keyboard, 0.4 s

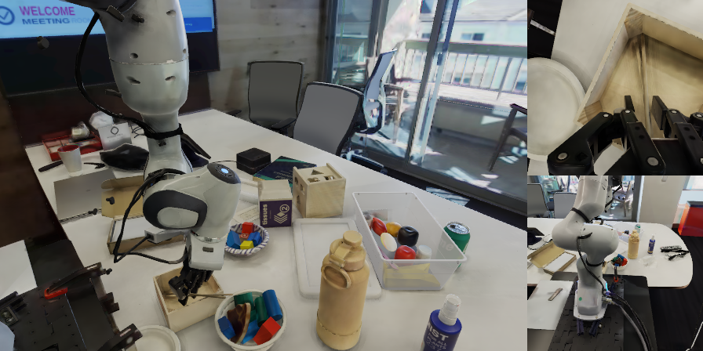R -189 591 547, -33 94 1, 55 18 82, 28. Camera 635, -1 45 89, 100 2 0

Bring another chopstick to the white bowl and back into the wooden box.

> d15 r55 z32
